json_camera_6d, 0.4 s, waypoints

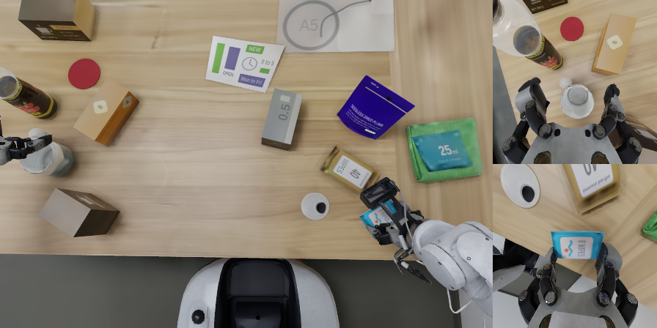R 323 132 782, -12 -7 99, 85 -53 6, 77. L -503 -76 758, 18 -50 85, 96 27 -4, 107. Camera 866, -4 -17 -98
{"right": {"position": [0.323, 0.132, 0.782], "rotation": [-0.516, -0.847, -0.125, 0.848, -0.526, 0.064], "gripper": 0.077}, "left": {"position": [-0.503, -0.076, 0.758], "rotation": [0.213, -0.821, -0.529, 0.961, 0.274, -0.038], "gripper": 0.107}}

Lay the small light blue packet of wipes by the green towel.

{"right": {"position": [0.347, 0.144, 0.802], "rotation": [-0.489, -0.867, -0.098, 0.867, -0.495, 0.050], "gripper": 0.056}, "left": {"position": [-0.504, -0.075, 0.758], "rotation": [0.213, -0.822, -0.529, 0.961, 0.274, -0.038], "gripper": 0.108}}
